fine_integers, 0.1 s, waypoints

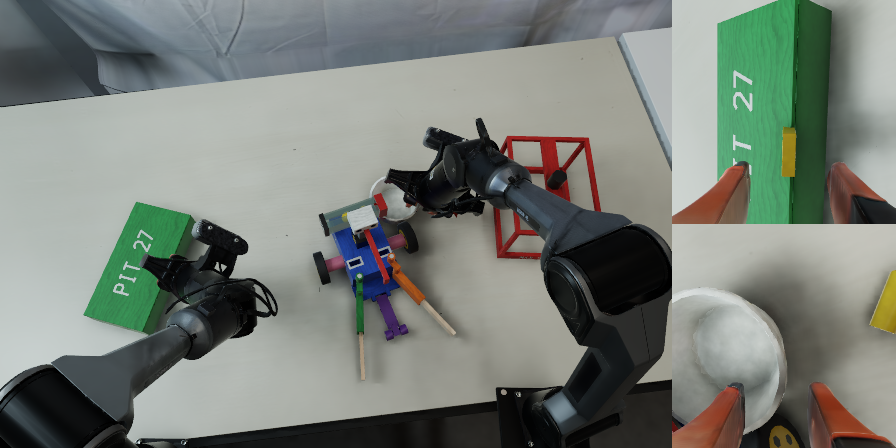R 367 -170 63, 20 16 -97, -40 -89 -22, 25. L 286 244 91, 51 53 -68, -26 -66 -71, 37. Camera 9 -5 867, 39 -1 -92, -12 -99 -4
36685,-16975,6342,-28662,6345,-2379,2514,28637,24405,9119,-23038,5807,-5105,3665

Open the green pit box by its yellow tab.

36686,-17031,6404,-28671,6351,-2391,2622,28488,24827,8919,-22790,5912,-4972,3620
